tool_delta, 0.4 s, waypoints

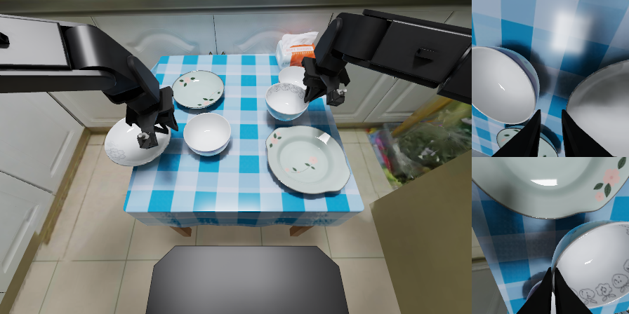R 184 404 401, -19 98 -2, -98 -19 3, 3. L -162 408 310, 23 97 5, -96 24 -17, 23. Base. Camera 489, -1 87 49, 100 1 0

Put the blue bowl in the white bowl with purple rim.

R518537481497498497497 L499532486512501503502 B500500499
